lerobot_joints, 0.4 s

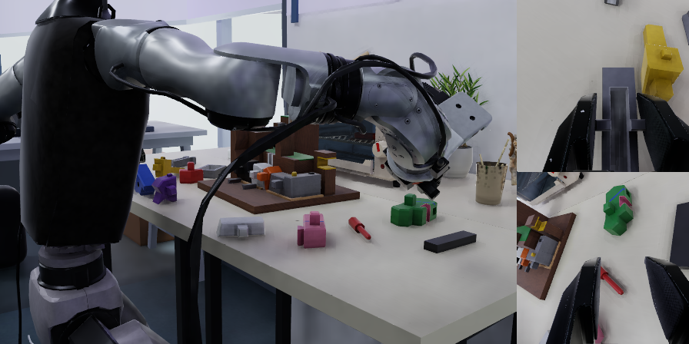R joints -19 -81 10 29 84 40 49, 306 -301 107, 72 56 -41, 24 -75 -62, 32. L joints 33 39 35 -37 -83 40 43, 187 353 48, 65 44 -63, 61 -79 8, 29. Camera -232 -733 236, 55 81 -19, 83 -56 0
{"right_j1.pos": -19.3, "right_j2.pos": -81.3, "right_j3.pos": 10.3, "right_j4.pos": 28.9, "right_j5.pos": 83.6, "right_j6.pos": 40.4, "right_j7.pos": 48.8, "right_grip.pos": 39, "left_j1.pos": 33.2, "left_j2.pos": 38.6, "left_j3.pos": 35.3, "left_j4.pos": -37.1, "left_j5.pos": -82.9, "left_j6.pos": 39.9, "left_j7.pos": 42.9, "left_grip.pos": 36}

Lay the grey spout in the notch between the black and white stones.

{"right_j1.pos": -19.3, "right_j2.pos": -81.3, "right_j3.pos": 10.3, "right_j4.pos": 28.9, "right_j5.pos": 83.6, "right_j6.pos": 40.4, "right_j7.pos": 48.8, "right_grip.pos": 40, "left_j1.pos": 34.1, "left_j2.pos": 45.0, "left_j3.pos": 38.3, "left_j4.pos": -32.1, "left_j5.pos": -72.7, "left_j6.pos": 36.5, "left_j7.pos": 18.0, "left_grip.pos": 21}
